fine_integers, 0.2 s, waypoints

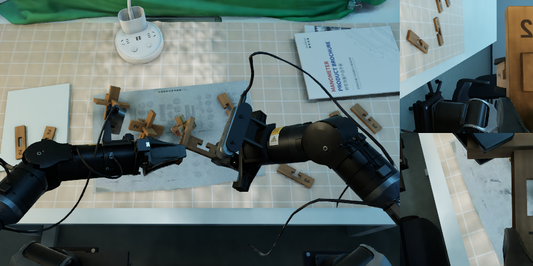R 195 -36 239, 14 65 -75, 96 -27 -5, 24. L 188 46 256, 20 -93 -29, -3 -30 95, 24. Camera -21 -4 855, 38 1 -92, 2 -100 0
19549,-3615,23927,-20563,-15379,-7405,2434,18787,4554,25553,18686,1125,2117,2450

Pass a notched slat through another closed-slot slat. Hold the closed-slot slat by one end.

20117,-2971,24586,-20461,-15147,-7566,0,18390,4361,25736,18580,982,1933,0
